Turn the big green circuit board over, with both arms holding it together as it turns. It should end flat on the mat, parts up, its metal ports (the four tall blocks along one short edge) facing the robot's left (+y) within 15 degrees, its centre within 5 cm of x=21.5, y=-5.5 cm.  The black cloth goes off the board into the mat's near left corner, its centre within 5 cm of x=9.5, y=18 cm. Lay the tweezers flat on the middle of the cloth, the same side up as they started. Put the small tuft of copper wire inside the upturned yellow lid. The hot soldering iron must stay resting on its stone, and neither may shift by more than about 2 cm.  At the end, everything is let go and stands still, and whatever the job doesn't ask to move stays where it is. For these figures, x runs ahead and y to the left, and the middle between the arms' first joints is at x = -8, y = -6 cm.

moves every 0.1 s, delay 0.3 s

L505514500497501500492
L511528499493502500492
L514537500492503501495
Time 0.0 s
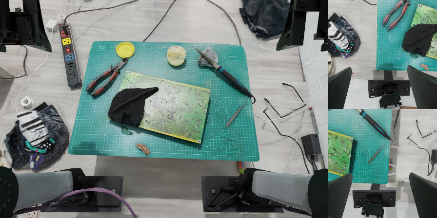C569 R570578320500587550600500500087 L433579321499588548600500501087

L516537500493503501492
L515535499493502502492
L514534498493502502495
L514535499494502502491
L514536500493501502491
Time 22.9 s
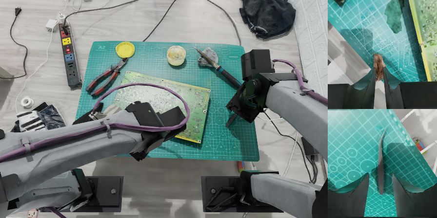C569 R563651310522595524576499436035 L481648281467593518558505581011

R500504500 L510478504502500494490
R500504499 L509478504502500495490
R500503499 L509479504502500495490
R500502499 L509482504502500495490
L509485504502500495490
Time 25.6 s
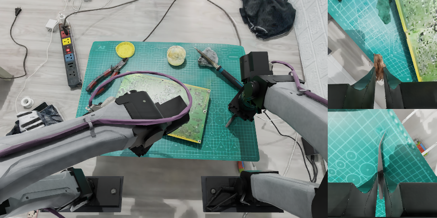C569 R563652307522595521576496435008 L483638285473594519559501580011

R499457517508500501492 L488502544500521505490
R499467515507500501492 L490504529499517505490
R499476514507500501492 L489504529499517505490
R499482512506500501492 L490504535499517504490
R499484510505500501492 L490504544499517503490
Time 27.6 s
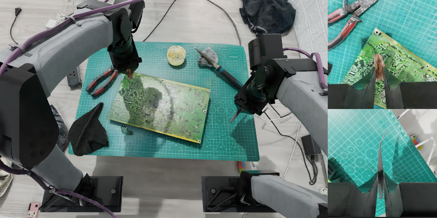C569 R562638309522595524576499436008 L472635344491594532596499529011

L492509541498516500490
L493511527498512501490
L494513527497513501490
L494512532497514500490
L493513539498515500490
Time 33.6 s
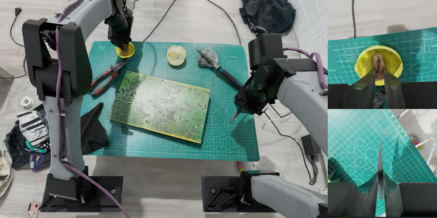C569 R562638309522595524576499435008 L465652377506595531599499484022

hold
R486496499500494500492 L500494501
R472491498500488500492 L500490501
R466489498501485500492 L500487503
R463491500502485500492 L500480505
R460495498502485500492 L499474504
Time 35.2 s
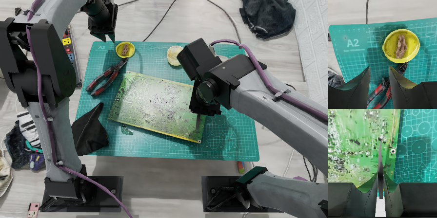C569 R526635306506595531599499483008 L449639376507593536599496491029

R460503499501484499492 L467490495511500492509
R459503499501483499492 L467489493512501492509
R460503498500483499492 L468490491512501493505
R459504497500482499492 L468491488512501494508
R458505496500482499492 L469491486512501494508
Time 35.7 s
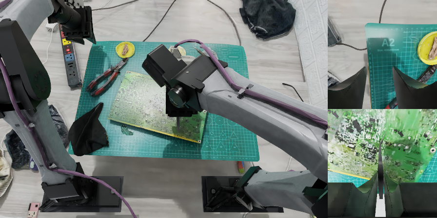C569 R509634305499595532600500504008 L431641376513588546599486497045

R458505495499481499492 L471491485512501495505
R458505495499481499492 L471490483513501496509
R457505494499481499492 L471490481514501496509
R458506494499481499492 L473490480513502497505
R458506493499480499492 L474490477513502498509
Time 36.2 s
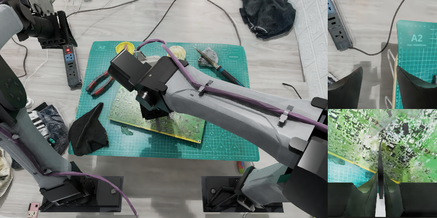C569 R493634305492594532597499526008 L414640371515579560598480501056

R458507493498480499492 L476490475514502499509
R459507492498480499492 L478490474514502499505
R459508491498480498492 L479489472514502500509
R460509490498479498492 L481489470515502501509
R460509490498480498492 L483490470514502502505
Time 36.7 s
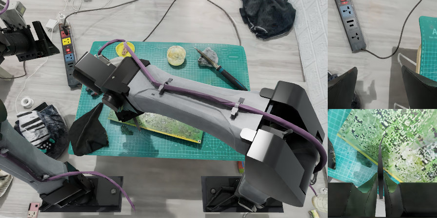C569 R475634304484594531588500547008 L399639362513568572597477504069

R460509490498480498492 L486490467514502503509
R459509490498479498492 L487490465514503504509
R460510490498479498492 L490491465514503504506
R460515489498478497492 L497492478510504503500
R461520489498479497492 L506494490506505501500
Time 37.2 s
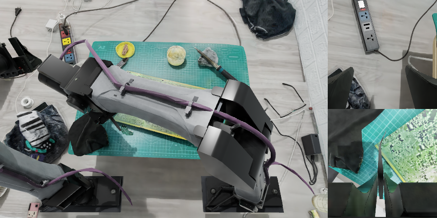C569 R458634303478594526575500566008 L387637349507554584598479505086

R464522489498480498492 L509495498504505501500
R478519491498485498492 L510495500503505502500
R488522492498489498492 L509495500503504502500
R492524493498492498492 L508495500503504502500
R492527494498493498492 L505496500502503502500
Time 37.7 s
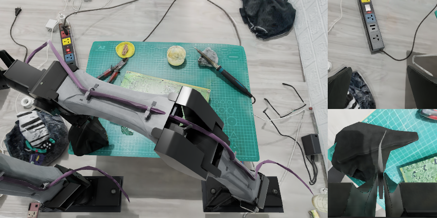C569 R443637301473594520558499581008 L384636343506549587598480504086

R493529493498494498492 L504498500
R495528492498494497492 L503500500
R497527491497495497492
R500529490497496496492
R501530491497496496492
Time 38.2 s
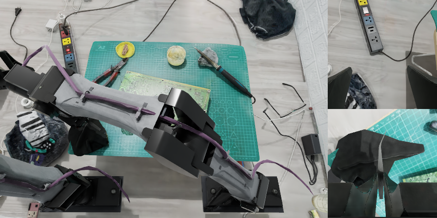C569 R440640302471593520554499584008 L385635342508547588598482501086

R503531490497497496492
R504531490497497495492
R505528489496497495492
R504524490497497495492
R504523490497497495492
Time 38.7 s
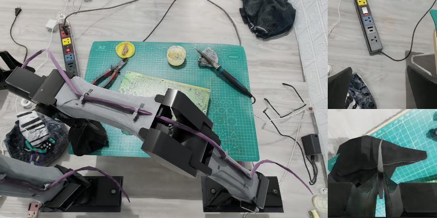C569 R439643302470593520553499585008 L386635343508547588598482501086

R504523490497497496492
R504523490497497496492
R504520491497498496492
R503513495498498497492
R501504498
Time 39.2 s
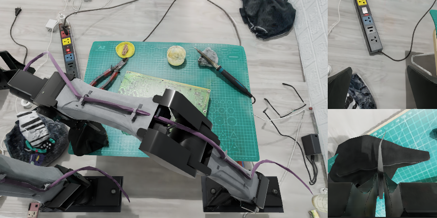C569 R440646301471594519552499585008 L386635343508547588598482501086

hold
hold
hold
R500499500500501500516
R500499501500501500516
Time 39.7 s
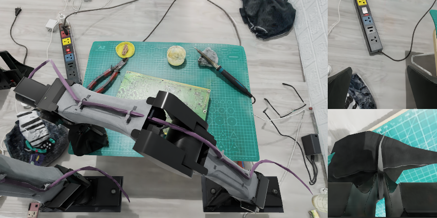C569 R440650299473595517550499586008 L386635343508547588598482501086

R500499501500501500513
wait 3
R500490500 L502498503504504505500
R500482500 L506495505507509510500
R501467501502500500500 L510494506508512512500
R501455502505501500500 L512493506509514513500
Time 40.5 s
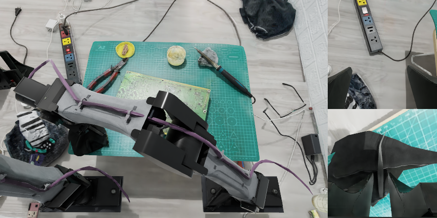C569 R441650299475595516550499586022 L385634343508546589599483500086

R501457503506501500500 L511494505508513511500
R511463503510501498500 L511494503508513511500
R524469502513501495500 L512494503508513511500
R535471501515501492500 L512493503508513511500
R540471501516501492507 L513493504508512511500
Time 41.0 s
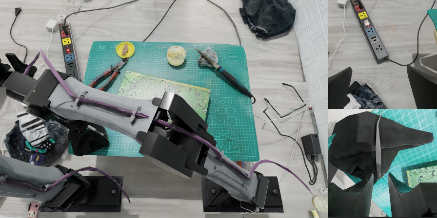C569 R445641298482597516550495586022 L388632345512538592599500487086

R542474502517502492507 L512493503508512511500
R545479502516502491500 L513494503508512511500
R532482504513502494500 L510495502506509508500
R532482504514502494500 L511495501506509508500
R537483502514502493500 L511494501507510509500
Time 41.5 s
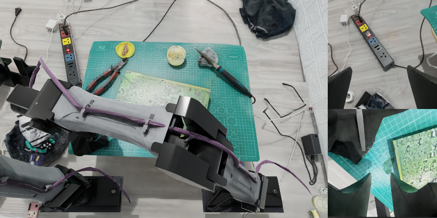C569 R461637295497596529547475585029 L391630347519531593595517475086

R544483500516502491500 L512494502508511510500
R531482502513502495500 L510496501506509508500
R532483504514502495508 L511496501506509508500
R537484503515502494508 L511495501507509509500
R544485501516502491505 L513493501508510510500
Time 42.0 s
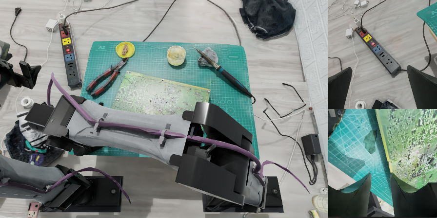C569 R475636293510591540542460581029 L394627348524526594590530468086

R531484502513502495500 L511496500506508507500
R531489503514502495500 L512495499506509508500
R535494503516502493500 L513495499507510510500
R539496501516501491500 L514493500509510511500
R531507503516501493500 L515492500510511513500
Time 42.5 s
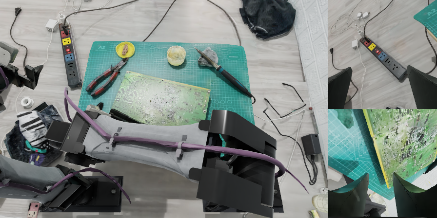C569 R489636292522584549537446576036 L397625348529521593583543464086

R524516505515501495500 L517493498510512513500
R516515506513501497500 L515495498508510511500
R509517507510500498500 L516493497510511512500
R504522508508500499500 L518492497511512514500
R504516507506500499500 L521492495512513515500
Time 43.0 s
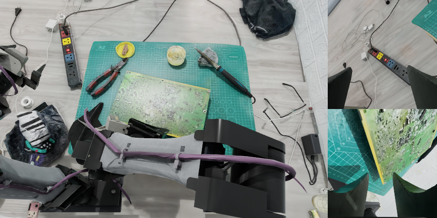C569 R502642290533574559529433568036 L401622348537515592570560462086

R504506505505500498500 L523491495513514517500
R502499505504500500500 L523491494514514517500
R501498505504500500500 L523491493515514517500
R501498505504500500500 L524492492514514517500
R501498505504500500500 L524494491514513516500
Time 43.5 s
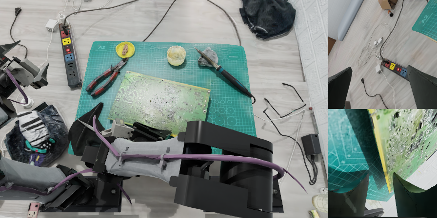C569 R503648291534572561529430566036 L408617347547508588550579466086

R501498504504500500500 L524492490515513517500
R502499503 L524494489514513516500
R501499502 L523495488513512515500
L521494489513511514500
L518496491511510512500
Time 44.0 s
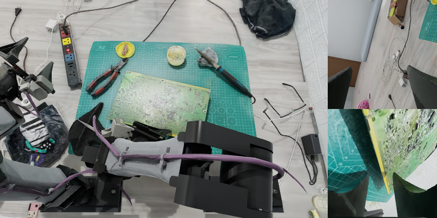C569 R503648292533570563529428564036 L417613344558503581526594478086

L512500494507507507500
L510500494506506506500
L509502495504505504500
L509504495503505503500
L509502495504505504500
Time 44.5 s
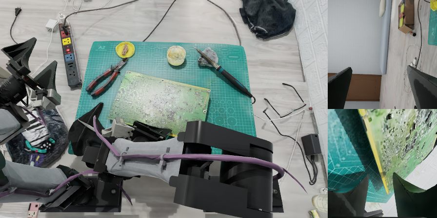C569 R503647292533569564529428563036 L422610341566501576508599492086

L509503494503505504500
L508504495503504503500
L506503496502503502500
L503504498
L502505499
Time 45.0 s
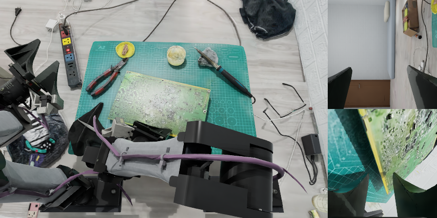C569 R503647292533569564529428563036 L425609339569501572501600498086

L501506500498502498500
L501506500498501498500
L500506500497501498500
L500506501497501497500
L499504501
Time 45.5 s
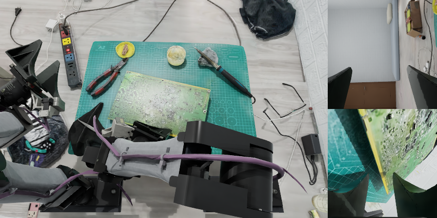C569 R503647292533569564529428563036 L426608338570500571499600501086

L499502501
hold
hold
hold
hold
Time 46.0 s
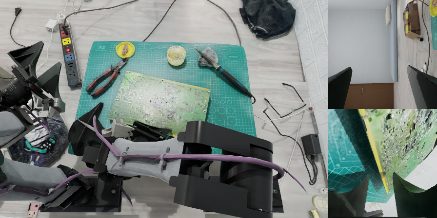C569 R503647292533569564529428563036 L427610338571500571501600499086

R503502506506500497500
R506503513512500494500
R506502512512500495500
R506498514515499494500
R506496514516500494500
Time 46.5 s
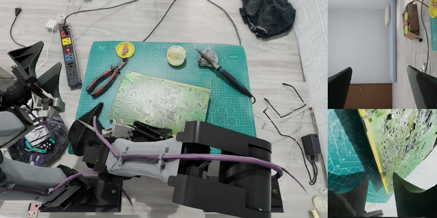C569 R504648293535566566527425561036 L427610338571500571502600498086

R507497514517500493500
R506497513514500496500
R503498512511500498500
R503498511509500499500
R504498510509499498500
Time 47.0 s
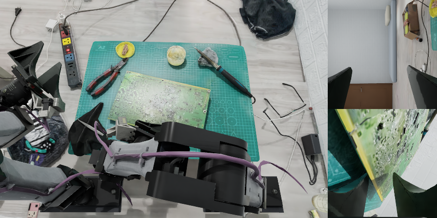C569 R506648297540550577518414547036 L427610338571500571501600498086

R505498510508500498500
R505498508506500498500
R504499506504500498500
R504499504503500499500
R503499503
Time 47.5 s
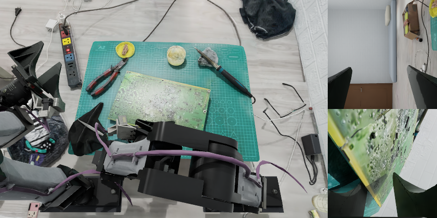C569 R506648300540543581517410540036 L427610338571500571501600498086

R503499503
R504499503
R503500502
R503499502
R502499501
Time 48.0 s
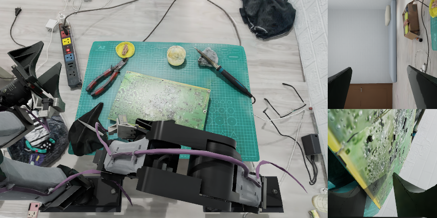C569 R506648300540542581517409539036 L427610338571500571501600498086

R502500501
hold
hold
hold
hold
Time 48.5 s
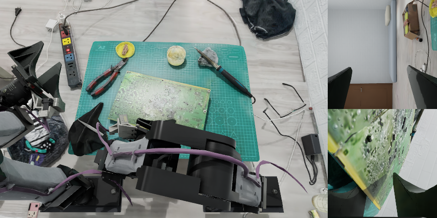C569 R507648301540541582516409538037 L427610338571500571501600498086

R500501499500500499482
R499502498501500499482
R499502498502500499470
R496502496502501502476
R495497496504502504481
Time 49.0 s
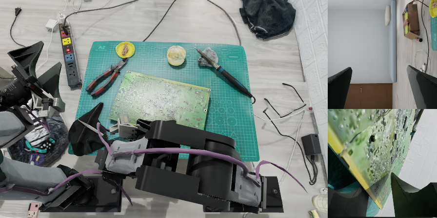C569 R508648301541539582513408537024 L427610338571500571501600498086

R495493495506504506485
R494488495507505508487
R494487495507505509491
R495484496503506511494
R496480497500505512500
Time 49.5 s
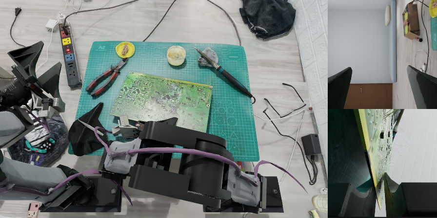C569 R509641303541524588499404527006 L427610338571500571501600498086

R495468500499504513500
R495454503498503513500
R495443506497503514498
R493434510498499510498
R490444510502496506498
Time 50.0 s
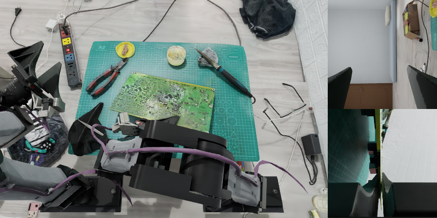C569 R511635303545526585504404528003 L427610338571500571501600498086

R489457509505494504498
R489470507506494502498
R490473507506494503498
R490473507507494503498
R490472508507494503498
